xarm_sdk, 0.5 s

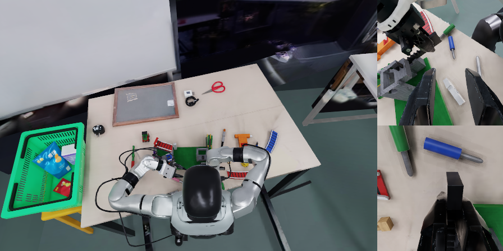R 201 -57 46, -7 0 -100, -1 100 0, 10. L 174 76 124, -14 -87 -47, -83 36 -42, 29. Camera -153 31 1095, 51 2 -86, -1 -100 -2
right.set_servo_cartesian([200.6, -57.0, 45.8, 179.8, -3.8, -179.2])
right.set_gripper_position(102)
left.set_servo_cartesian([173.7, 76.2, 123.7, -138.2, -51.1, -148.1])
left.set_gripper_position(298)

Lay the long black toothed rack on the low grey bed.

right.set_servo_cartesian([217.6, -56.8, 44.8, 179.7, -3.7, -179.4])
right.set_gripper_position(0)
left.set_gripper_position(302)
